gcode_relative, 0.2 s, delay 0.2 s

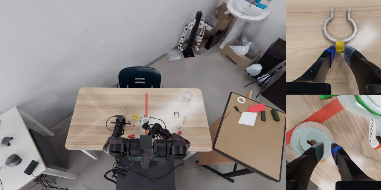R 206 -44 33, 8 13 -99, 86 -51 0, 11. L 361 213 18, 86 -5 -51, -5 -100 1, 13. Camera -195 22 1337, 51 1 -86, 2 -100 0

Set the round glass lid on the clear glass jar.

T1 G91 G1 X17.8 Y-1.1 Z33.0 A1.7 B-3.4 C-3.6 S0.0
T2 G91 G1 X-28.6 Y-15.3 Z19.9 A2.8 B-4.0 C-5.3 S0.0
